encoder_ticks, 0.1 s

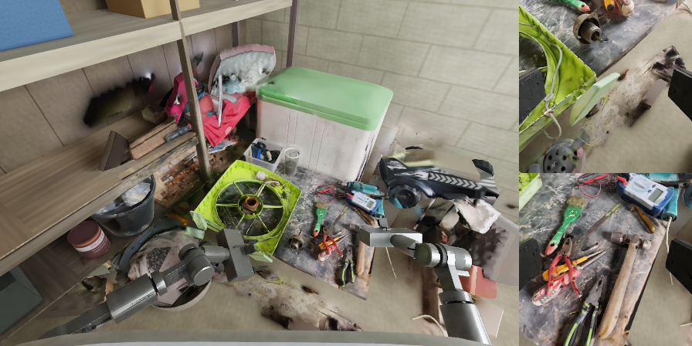R joints 111 -76 -87 -78 19 53 -8, 616 -426 234, 73 1 -68, 1 -100 -1, 94. L joints -103 -93 143 -74 -16 38 26, 537 -1 174, 38 -62 -68, -92 -35 -19, 94. Torso joints 200. Base. Camera 58 2 1023, 74 0 -67, 0 -100 1
3314,1183,1062,1164,2259,2654,1959,94,878,991,3679,1204,1863,2478,2341,94,200,0,0,2048

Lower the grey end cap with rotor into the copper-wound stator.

3314,1183,1062,1164,2259,2654,1959,94,878,991,3679,1204,1863,2478,2341,94,200,10,-1,2052
